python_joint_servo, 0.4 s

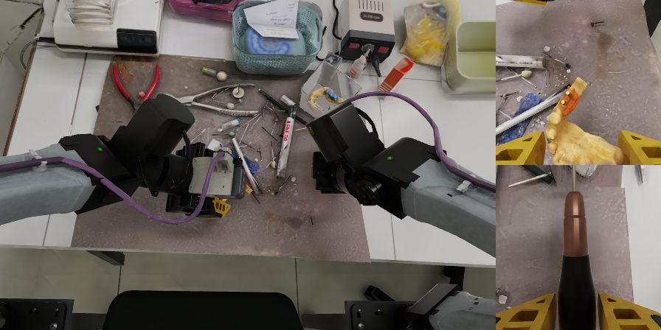R joints 36 82 43 -33 18 32, 258 -203 47, 42 -8 -90, 0 -100 8, 24. L joints -46 96 47 -2 30 40, 208 -13 65, 1 -75 -66, -99 8 -11, 45. Camera 15 4 681, 36 -8 -93, 0 -100 9
right.servo_j([0.625, 1.433, 0.751, -0.577, 0.311, 0.559])
right.gripper.move(0.024)
left.servo_j([-0.807, 1.667, 0.818, -0.029, 0.528, 0.696])
left.gripper.move(0.045)

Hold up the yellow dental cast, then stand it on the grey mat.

right.servo_j([0.650, 1.471, 0.716, -0.564, 0.188, 0.569])
right.gripper.move(0.000)
left.servo_j([-0.801, 1.719, 0.791, -0.065, 0.506, 0.696])
left.gripper.move(0.000)
